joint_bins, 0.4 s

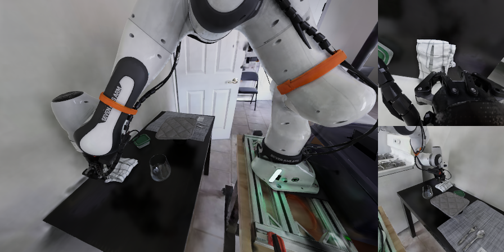R joints 13 40 6 -100 -14 148 18, 662 224 52, 14 2 -99, -19 98 -1, 40. Camera 208 417 481, 28 -79 -54, -95 -31 -4

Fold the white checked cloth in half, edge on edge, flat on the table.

129 106 132 130 133 105 127 255
